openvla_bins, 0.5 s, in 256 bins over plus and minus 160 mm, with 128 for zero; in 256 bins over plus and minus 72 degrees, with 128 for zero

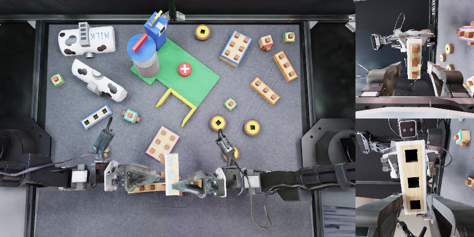R -3 159 653, -100 2 1, 1 10 100, 31. L -51 137 654, 100 -3 4, -3 4 100, 53. Camera 844, 0 -12 -99

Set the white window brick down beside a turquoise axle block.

128 129 128 128 128 128 0 139 127 128 128 128 128 255
